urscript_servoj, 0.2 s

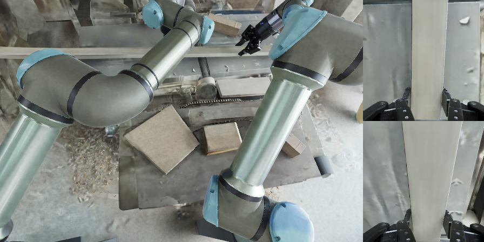R joints 56 -40 66 -101 -64 -122, 730 -487 57, 4 50 -86, -100 8 0, 48. L joints 49 -23 31 -97 -87 -125, 759 -143 54, 1 6 -100, -100 7 0, 48. Camera 66 1 799, 41 -17 -90, -19 -98 10
servoj([0.9840, -0.6968, 1.1495, -1.7598, -1.1120, -2.1245]) # right
rq_move(115) # right
servoj([0.8633, -0.4064, 0.5484, -1.6889, -1.5174, -2.1875]) # left
rq_move(115) # left

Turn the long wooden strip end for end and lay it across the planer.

servoj([0.9816, -0.6608, 1.0968, -1.7306, -1.1225, -2.1502]) # right
rq_move(231) # right
servoj([0.8546, -0.3843, 0.5236, -1.6834, -1.5206, -2.2146]) # left
rq_move(233) # left
